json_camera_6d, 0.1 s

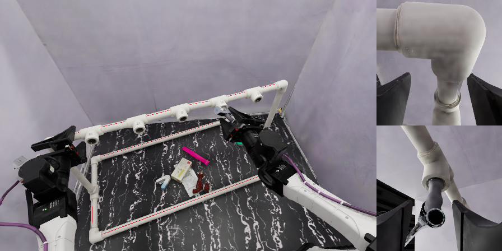R 139 -35 656, -29 -74 60, -41 67 63, 52. L -370 38 619, -32 -66 68, -6 -70 -71, 73. Camera 844, -3 -67 -74
{"right": {"position": [0.139, -0.035, 0.656], "rotation": [0.866, 0.062, 0.496, -0.405, 0.667, 0.625], "gripper": 0.052}, "left": {"position": [-0.370, 0.038, 0.619], "rotation": [-0.946, 0.267, -0.185, -0.058, -0.701, -0.711], "gripper": 0.073}}

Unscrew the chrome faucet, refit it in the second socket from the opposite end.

{"right": {"position": [0.135, -0.035, 0.658], "rotation": [0.861, 0.048, 0.506, -0.400, 0.678, 0.617], "gripper": 0.050}, "left": {"position": [-0.370, 0.029, 0.609], "rotation": [-0.944, 0.266, -0.195, -0.039, -0.677, -0.735], "gripper": 0.072}}
